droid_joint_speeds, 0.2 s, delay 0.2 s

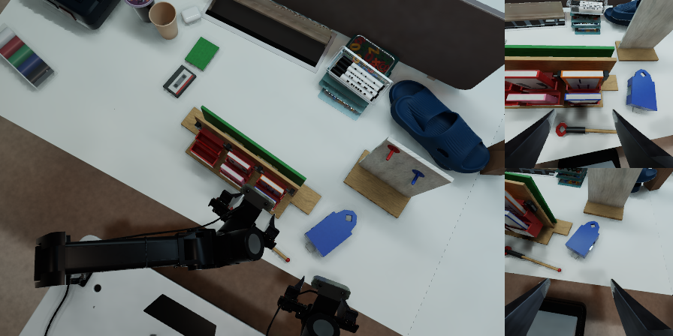R joints 16 44 36 -35 6 5, 256 -245 141, 70 11 -71, 15 -99 -1, 86. L joints -56 105 84 -32 -34 -36, 347 -29 143, 72 -10 -69, -13 -99 1, 83. Camera 248 -73 1126, 17 10 -98, 48 -87 0

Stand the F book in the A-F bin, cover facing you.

[0.00, 0.00, 0.00, 0.00, 0.00, 0.00, 0.01, 0.12, 0.18, 0.00, 0.26, 0.08, 0.12, 0.04]
